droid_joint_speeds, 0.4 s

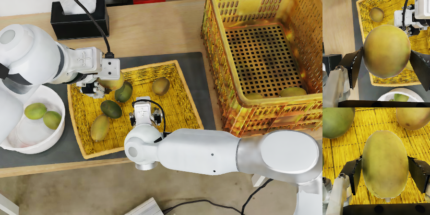R joints 33 76 -88 83 139 2 58, 678 -20 35, 71 -7 -70, -6 -100 4, 60. L joints -57 -55 70 -78 -33 30 67, 623 67 328, 38 -32 -87, -90 10 -43, 60. Camera 170 -6 1003, 47 -6 -88, -12 -99 0

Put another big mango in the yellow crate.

[0.10, -0.21, 0.15, 0.34, -0.26, 0.08, 0.12, 0.48, -0.06, -0.02, 0.10, 0.00, -0.10, -0.02, -0.06, 0.48]
